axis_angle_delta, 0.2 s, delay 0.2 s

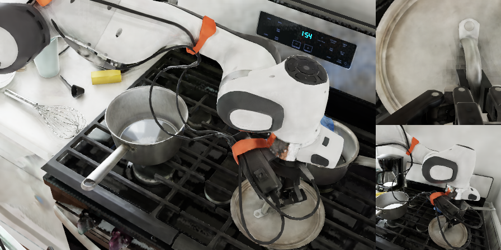R 451 -549 122, 0 -1 -100, 47 88 -1, 13. Camera -151 -819 1008, 52 45 -73, 65 -76 0

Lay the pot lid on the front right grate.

position: 1.0 -1.7 -4.1; rotation: 0.81 -0.22 -0.55 1.1; gripper: 0.0
